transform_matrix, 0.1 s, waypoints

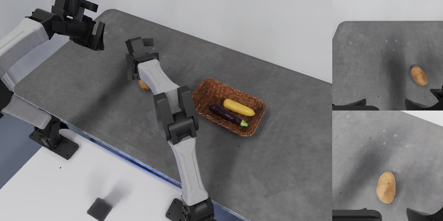R 379 118 117, 61 37 -70, 53 -85 1, 74. L 332 307 242, 74 1 -67, 0 -100 -2, 74. Camera -221 -313 895, 52 28 -81, 48 -88 0
right matrix: 0.593 0.530 0.606 0.379 0.378 -0.848 0.372 0.118 0.711 0.008 -0.703 0.117; gripper: 0.074
left matrix: 0.672 -0.005 0.740 0.332 -0.017 -1.000 0.009 0.307 0.740 -0.019 -0.672 0.242; gripper: 0.074

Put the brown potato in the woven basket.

right matrix: 0.607 0.472 0.639 0.386 0.333 -0.882 0.335 0.127 0.722 0.009 -0.692 0.115
left matrix: 0.674 -0.005 0.739 0.332 -0.017 -1.000 0.009 0.307 0.739 -0.019 -0.674 0.241
